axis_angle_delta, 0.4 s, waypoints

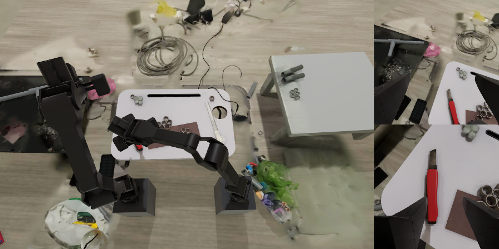R 244 204 108, 48 25 -84, 51 -86 3, 47. L 280 329 383, 71 26 -65, 35 -94 1, 86. Camera -148 -15 943, 46 0 -89, -2 -100 -1

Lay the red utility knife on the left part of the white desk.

done
